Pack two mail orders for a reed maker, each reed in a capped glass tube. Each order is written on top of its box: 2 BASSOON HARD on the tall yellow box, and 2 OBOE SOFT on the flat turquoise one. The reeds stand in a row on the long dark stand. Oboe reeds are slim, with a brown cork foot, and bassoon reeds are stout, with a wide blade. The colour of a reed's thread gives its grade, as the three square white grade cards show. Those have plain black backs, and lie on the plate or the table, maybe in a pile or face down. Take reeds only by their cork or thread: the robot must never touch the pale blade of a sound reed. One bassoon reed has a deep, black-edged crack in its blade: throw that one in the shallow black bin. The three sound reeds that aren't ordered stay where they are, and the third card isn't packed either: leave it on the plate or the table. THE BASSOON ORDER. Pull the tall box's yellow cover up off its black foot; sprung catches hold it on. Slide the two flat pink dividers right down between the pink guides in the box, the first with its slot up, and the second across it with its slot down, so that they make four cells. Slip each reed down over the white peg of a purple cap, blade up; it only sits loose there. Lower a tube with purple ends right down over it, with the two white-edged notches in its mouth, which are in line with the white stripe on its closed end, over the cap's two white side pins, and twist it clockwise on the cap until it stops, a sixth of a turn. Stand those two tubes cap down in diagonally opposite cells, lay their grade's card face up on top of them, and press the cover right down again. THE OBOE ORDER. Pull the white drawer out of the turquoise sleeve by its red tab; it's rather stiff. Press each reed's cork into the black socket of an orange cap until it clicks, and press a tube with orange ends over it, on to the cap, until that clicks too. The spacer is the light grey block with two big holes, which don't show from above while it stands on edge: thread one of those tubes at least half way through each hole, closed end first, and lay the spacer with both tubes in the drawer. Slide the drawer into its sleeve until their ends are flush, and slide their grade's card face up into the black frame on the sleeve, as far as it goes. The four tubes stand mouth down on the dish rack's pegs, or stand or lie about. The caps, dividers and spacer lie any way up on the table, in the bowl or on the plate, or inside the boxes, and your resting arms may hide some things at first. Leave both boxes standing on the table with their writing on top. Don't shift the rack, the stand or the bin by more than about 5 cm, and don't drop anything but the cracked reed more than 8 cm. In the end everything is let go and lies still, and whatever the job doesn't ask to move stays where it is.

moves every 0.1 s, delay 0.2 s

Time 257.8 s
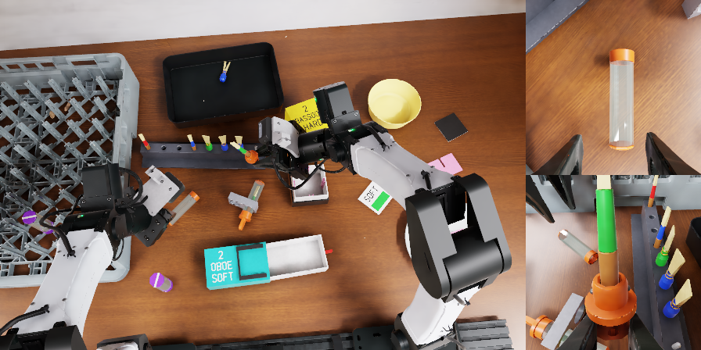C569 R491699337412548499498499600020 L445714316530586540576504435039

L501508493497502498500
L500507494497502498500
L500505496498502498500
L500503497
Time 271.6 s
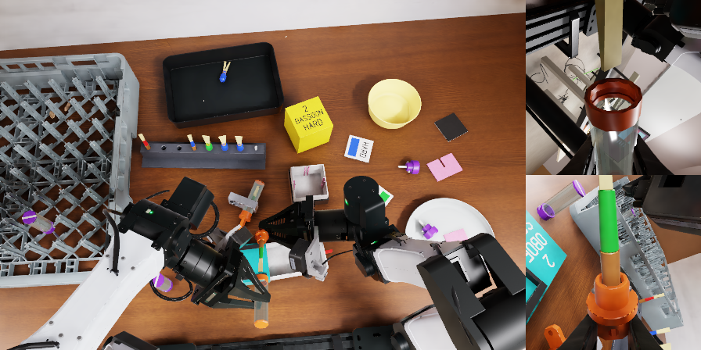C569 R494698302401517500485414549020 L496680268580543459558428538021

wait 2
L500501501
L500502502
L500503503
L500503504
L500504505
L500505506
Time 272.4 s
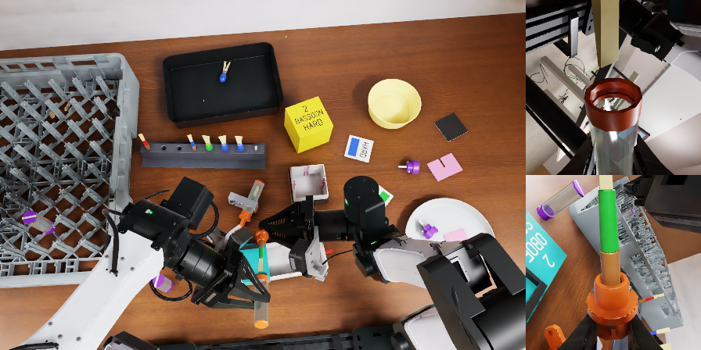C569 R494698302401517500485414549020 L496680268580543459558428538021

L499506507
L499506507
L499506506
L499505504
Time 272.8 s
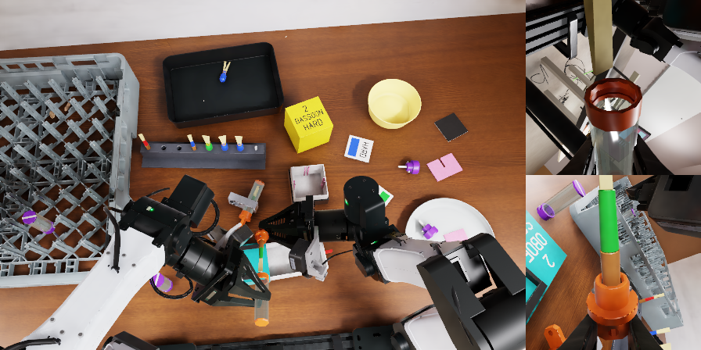C569 R494698302401517500485414549019 L496680269580543459558428537021

L499505504
L499505503
L499505503
L499504502
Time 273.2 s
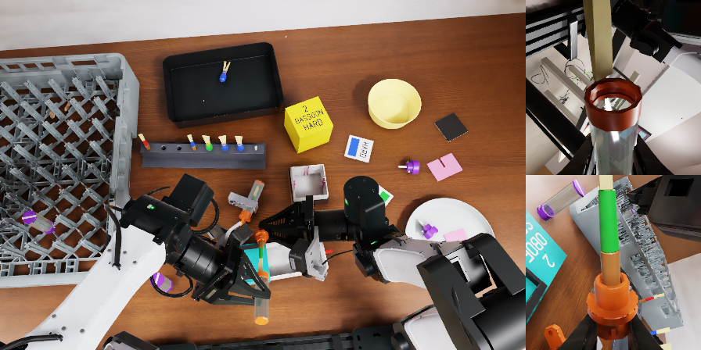C569 R494698302401517500485414549019 L496680270580543459558428537021

L500503502
L500502501
hold
hold
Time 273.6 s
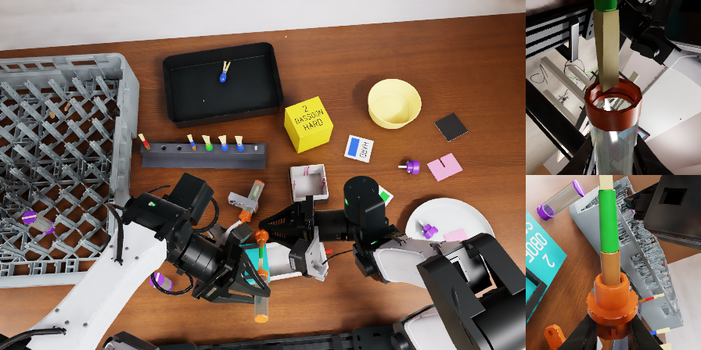C569 R494698302401517500485414549019 L496681270580543458558428538021

hold
L500502501
L500502502
L499503504
L499503505
L499503506
L500502506
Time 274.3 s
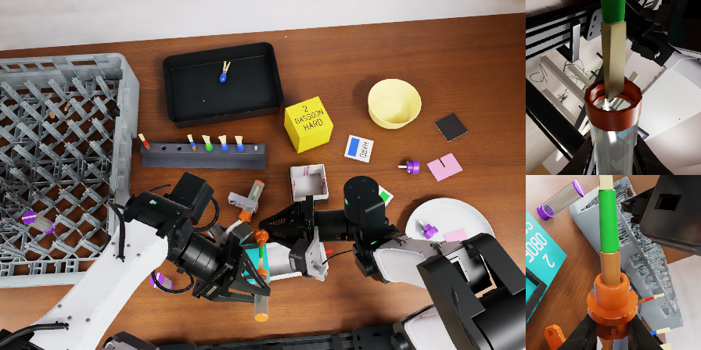C569 R494698302401517500485414549019 L496682271580543458558429539021

L500502505
L500503505
L499503506
L499504508
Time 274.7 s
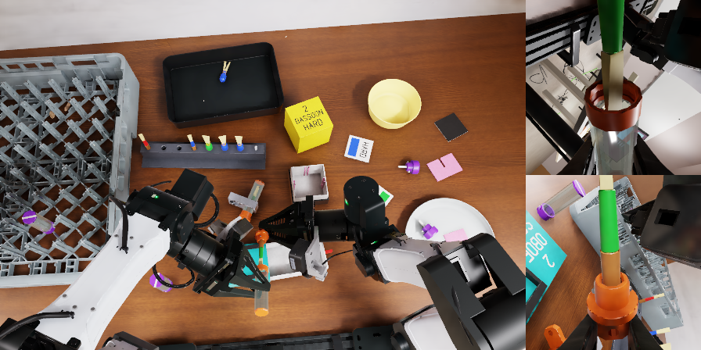C569 R494698302401517500485414549019 L496683273580543458558428539021

L500504507
L500504507
L500504507
L499504507
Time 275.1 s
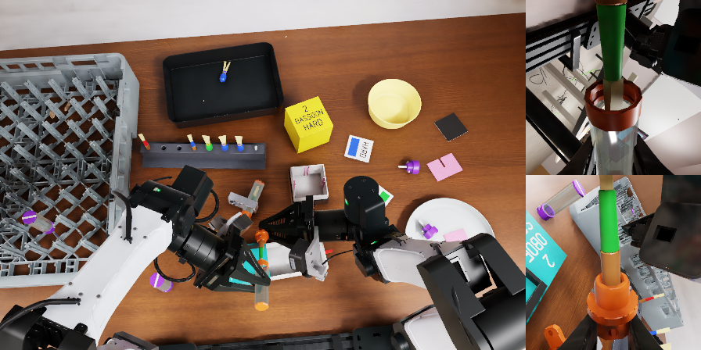C569 R494698302401517500485414549019 L496684275580542458558428539021

L499504507
L499504507
L499504507
L499504507
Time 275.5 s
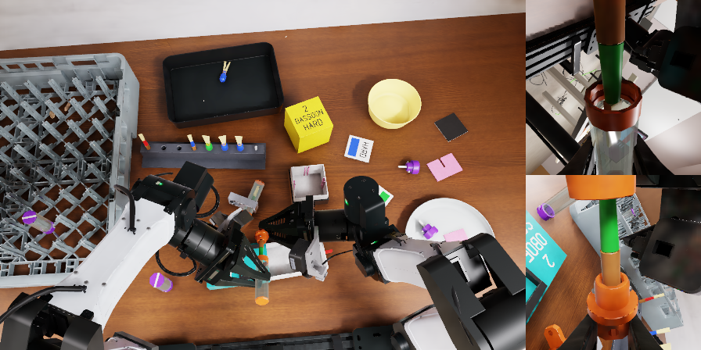C569 R494698302401517500485414549019 L496685278581542459558428539021

L499504507
L500504506
L499505506
L499505507
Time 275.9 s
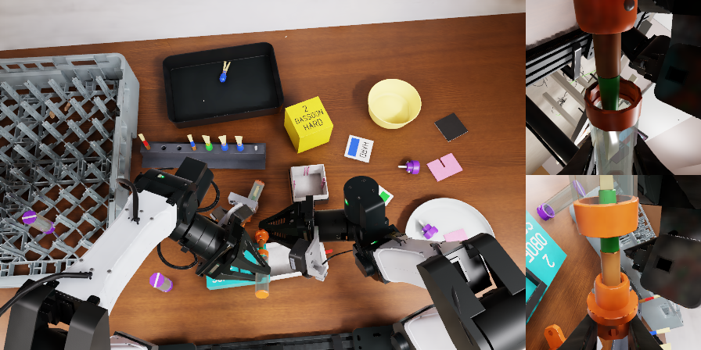C569 R494698302401517500485414549019 L496686280581542459558428538021

L499505507
L499503505
L499502503
L499502502
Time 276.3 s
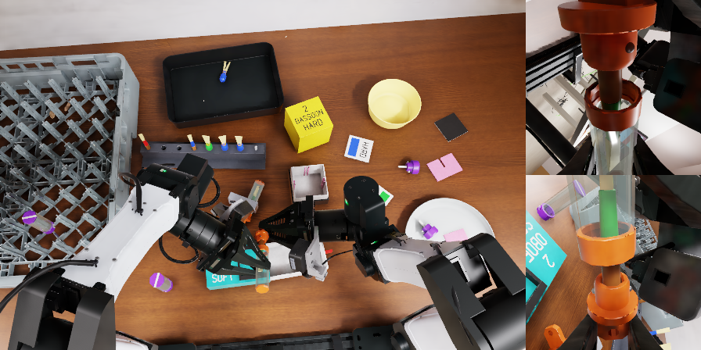C569 R494698302401517500485414549019 L496687282581542459558428538021

L499502501
hold
hold
hold
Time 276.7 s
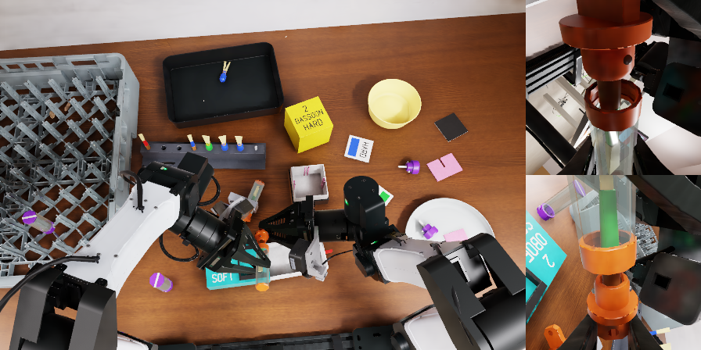C569 R494698302401517500485414549019 L496688283581542459558428538021

L500501500
L500502501500499500490
L500502502
L500503503
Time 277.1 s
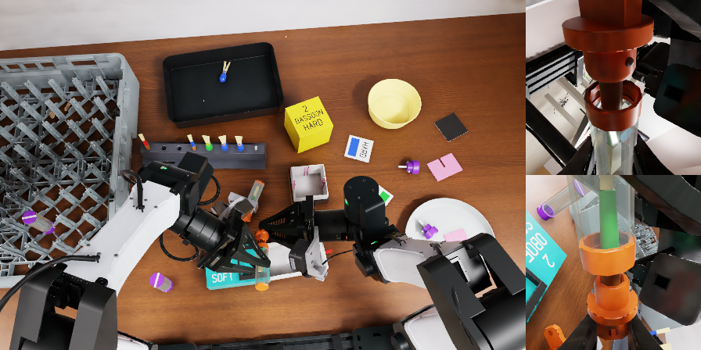C569 R494698302401517500485414549019 L496688283580543459558428538021

L500503503
L500503504
L501502503
L501501503
hold
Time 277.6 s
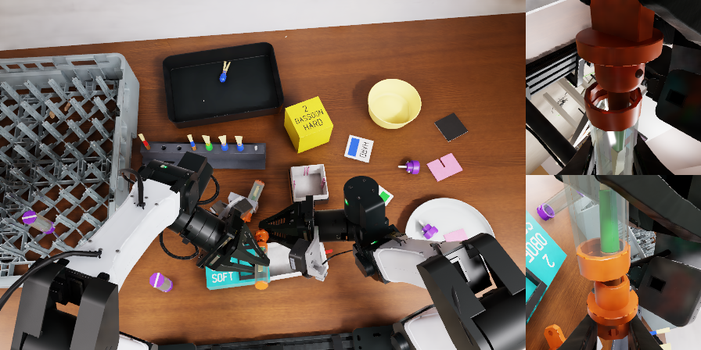C569 R494698302401517500485414549019 L496689284580543459558429539021

hold
hold
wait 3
L501500502
L501500502
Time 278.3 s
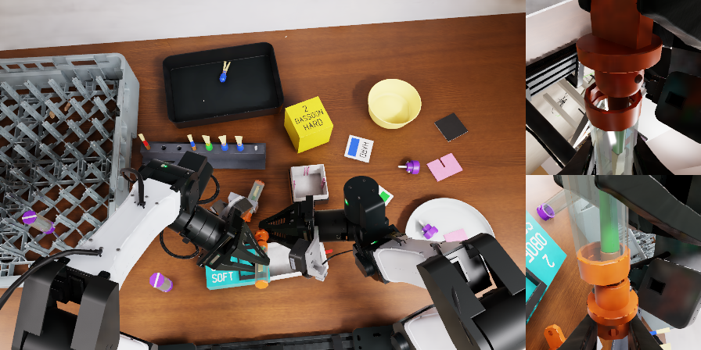C569 R494698302401517500485414549019 L496689284580543459558429539021

L501500503
L501500502
L500501502
L500501502
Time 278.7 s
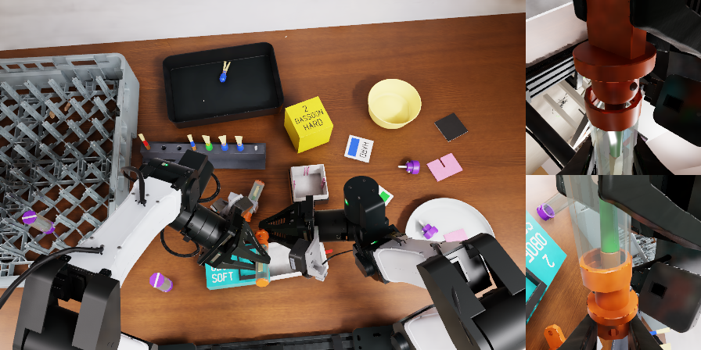C569 R494698302401517500485414549019 L496689285580543459558428539021

L500501503
L500501503
L500501502
L500501502
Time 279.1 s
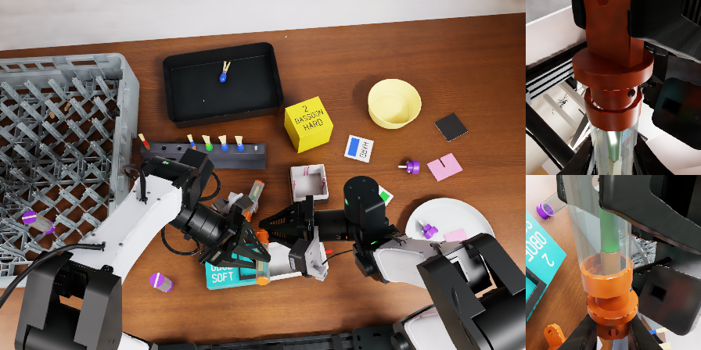C569 R494698302402518501485414549019 L496689286581543459558428539021

R500499498
R500499498
R500499497
R500499497
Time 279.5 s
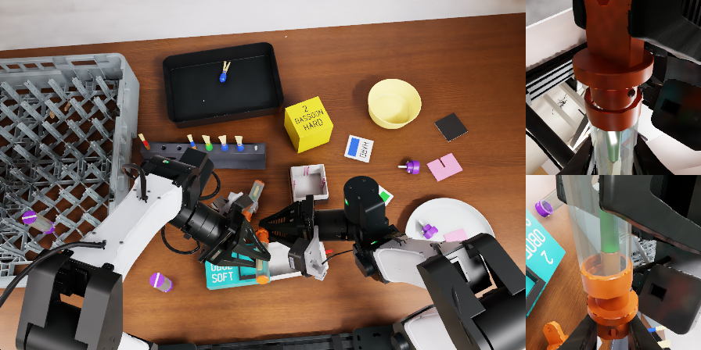C569 R494698303402518502485414549019 L496689286581543459558428539021

R500499497
R500499497
R500499497
R500499498
R500500499500499500500 L501497494
R500501501500501500500 L501494488
R500501500 L502492482
L502490477499500499490
R501502502499501499500 L502490475
R500504505499503498500 L501492478497501499490
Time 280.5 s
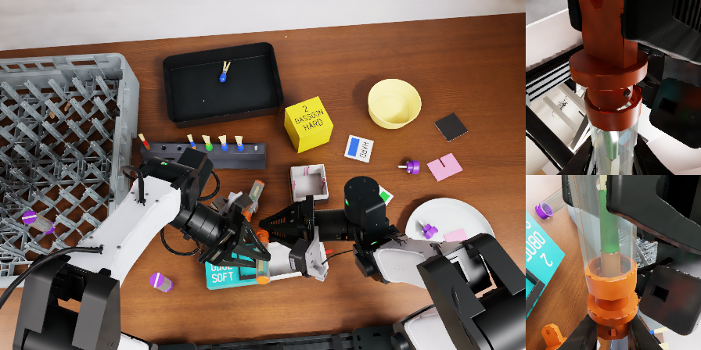C569 R494697301401516499485414548019 L496688285581543460557427538021

R500503506500504498500 L500496485497500499490
R500503507500504498500 L499498491497500500490
R500503507500504498500 L498499491496500500490
R500503506500503498500 L499500494
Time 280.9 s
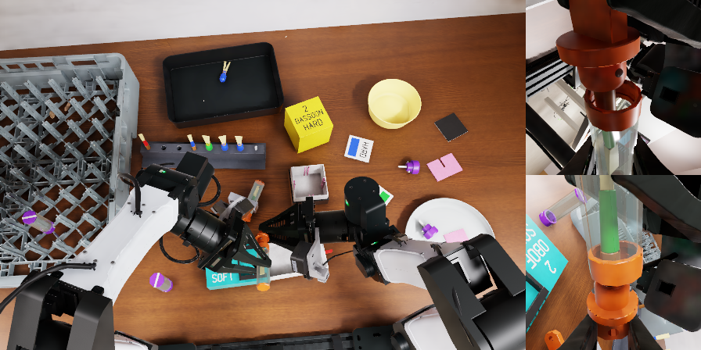C569 R494697301401516498485414549019 L496687283581543460557427537021

R500502506500503499500 L499501497497500500490
R500500506 L499502500
R499500504 L499501500
R499500503
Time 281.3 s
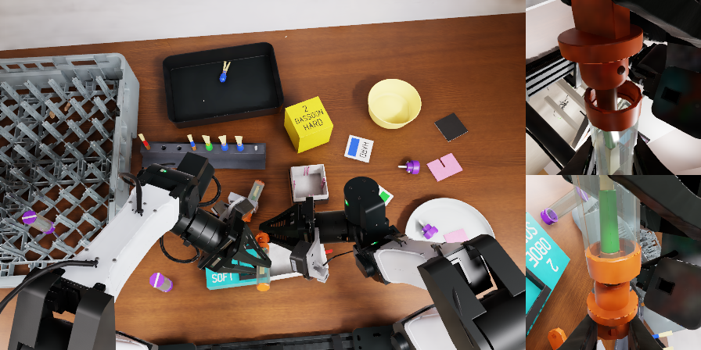C569 R494698301401517499485415550019 L496688283581543460558428538021

R499500502 L500497497
L500497497
L500497497
L500497497
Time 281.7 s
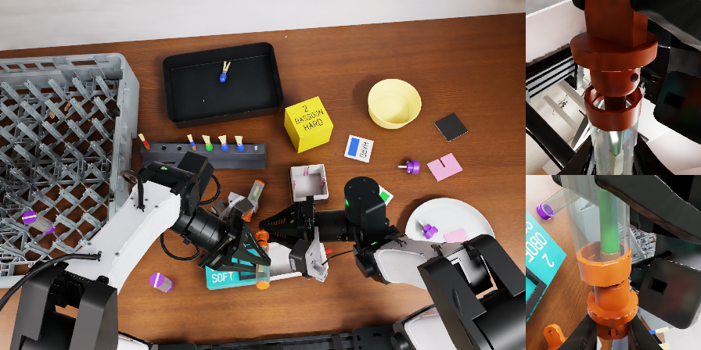C569 R494697302401517501485414549019 L496689284581543459558428538021

L500497498
L500497498
L500498499
L500498499
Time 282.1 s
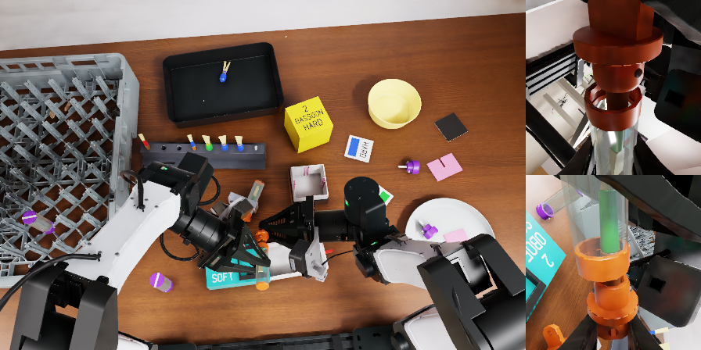C569 R494698302401517500485414549019 L496688283580543459558429539021

L500498499
L500498499
hold
hold
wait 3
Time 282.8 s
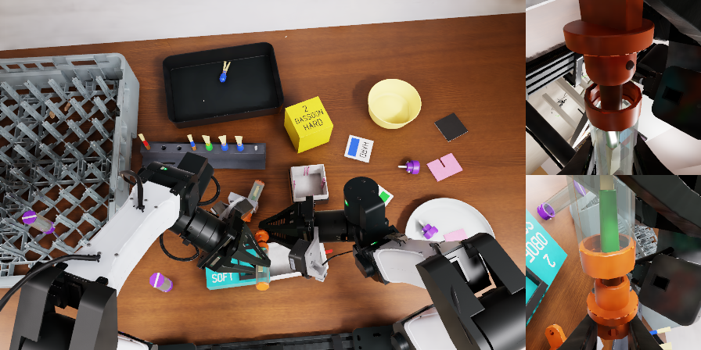C569 R494698302402517500485414550019 L496688283581542459557428539021

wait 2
L500502500
L500503501
L500503503
L500503504
L500503504
L500503504
L500503503
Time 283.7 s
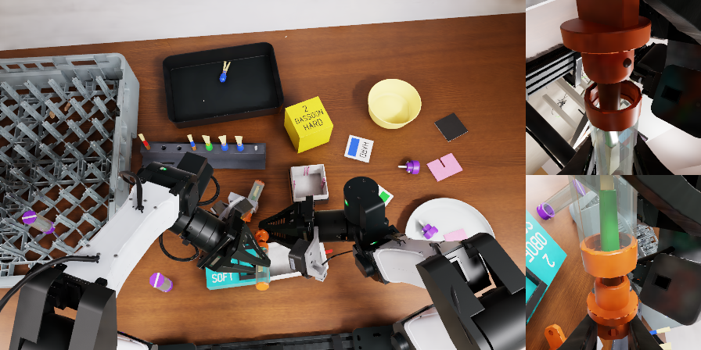C569 R494698302401517500485414549019 L496688283581542459557428538021

L500503503
L500503503
L500503502
L500502502
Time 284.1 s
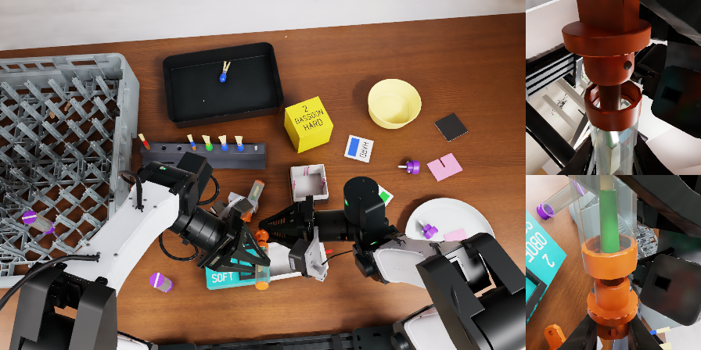C569 R494698302401517500485414549019 L496688284581542459557428539021

hold
hold
hold
hold
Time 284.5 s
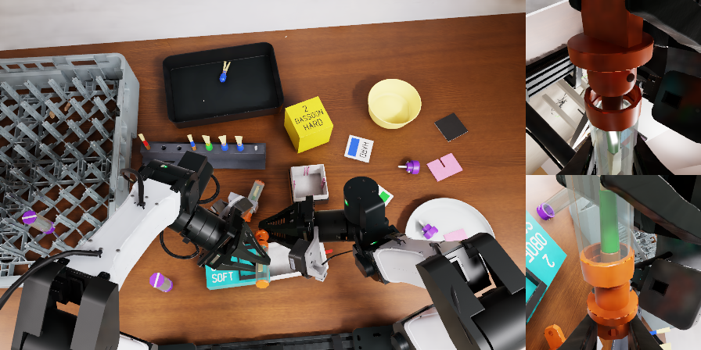C569 R494698302401517500485414549019 L496689284581542459557428539021

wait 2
L500501501
L500501502
L499501502
L499502502
L500502502
L500502502
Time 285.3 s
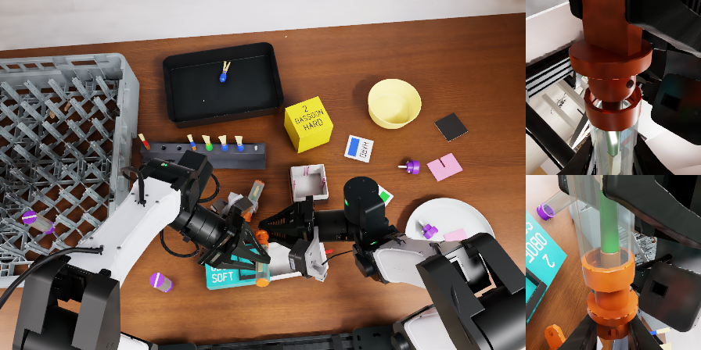C569 R494698302401517500485414549019 L496689285581542459557428539021

L500502503
L500502503
L500502502
hold
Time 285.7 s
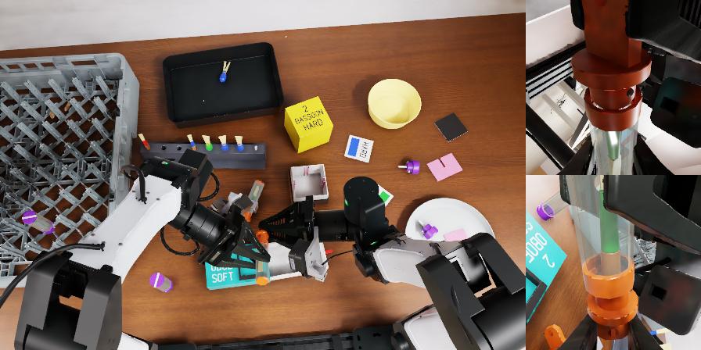C569 R494698302401517500485414550019 L496689285581542459557428539021

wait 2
L500501502
L500502502
L500502503
L500502503
R500499498 L500503504
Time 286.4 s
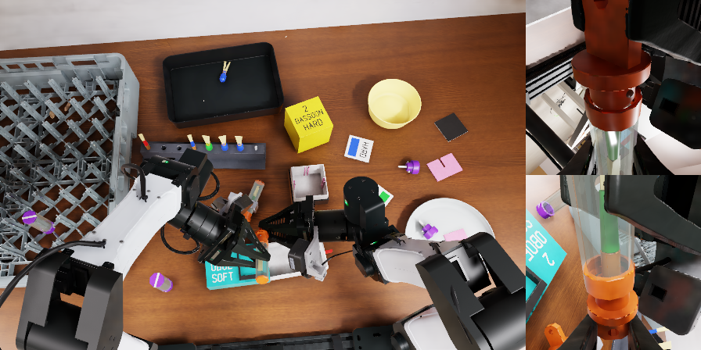C569 R494698302402518501485414550019 L496689286581542459557428540021

R500498498 L500503504
R500498497 L500503503
R500498497 L500500500
R500498497
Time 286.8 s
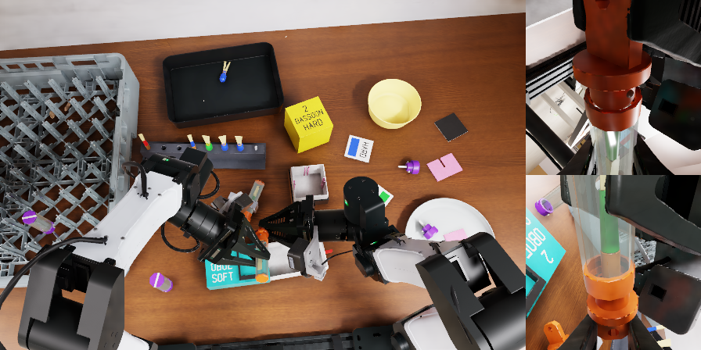C569 R494698303402518502485414550019 L496690286581542459557428540021

R500498497
R500498497
R500499499500499500500 L500497494
R500501502500501500500 L501494489
R501502505501503499500 L501492482500501499490
R501503506501504499500 L501491477
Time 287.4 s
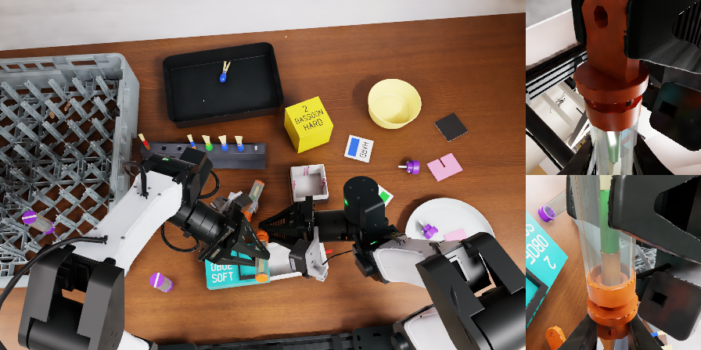C569 R494697301401517498485415550019 L496689286581542459557428540021

R501505507500505498500 L502492475
R501506508500506497500 L502493478498501498490
R501506508500506497500 L500496485496500499490
R501505508500506498500 L499497490496499500490
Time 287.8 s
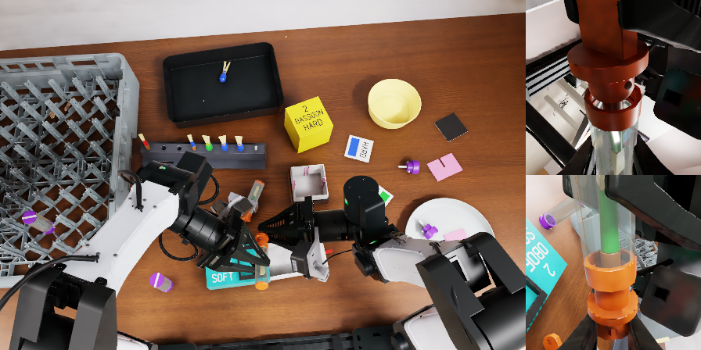C569 R494696300401515496485414549019 L496687282581543459557427537021

R501504508500506498500 L499499495
R501504506500505498500 L499500497
R501504506500505498500 L499500499498499500490
R501504505500504498500 L499501501
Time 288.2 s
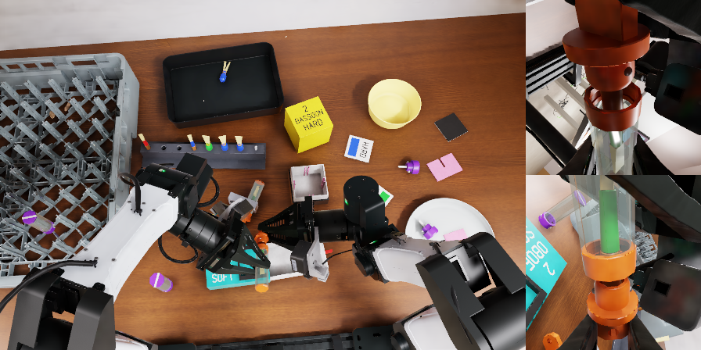C569 R494697301401515497485414549019 L496687282581543459557427537021

R501504506500504498500
R501504506500504498500
R501503505500504498500
R501502504500503499500
